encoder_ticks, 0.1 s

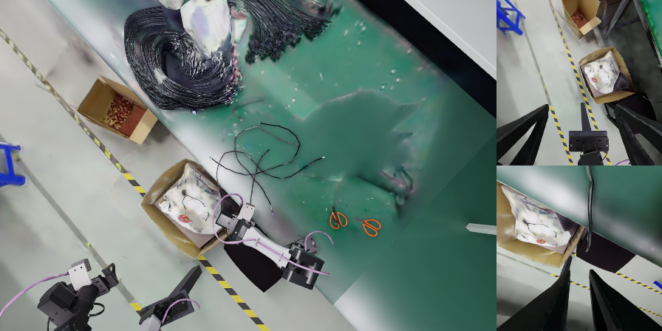R joints 39 91 54 -49 -1 83, 206 -137 60, 3 5 -100, -69 -73 -6, 25. L joints 13 74 90 -80 6 12, 267 354 300, 45 -1 -89, 0 -100 1, 90. Camera 283 -208 1235, 12 -5 -99, -40 -92 0
2497,3086,2659,1486,2036,2991,25,2200,2887,3067,1137,2122,2181,90

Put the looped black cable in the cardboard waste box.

2491,3100,2642,1483,2047,2995,26,2200,2887,3067,1137,2122,2181,90
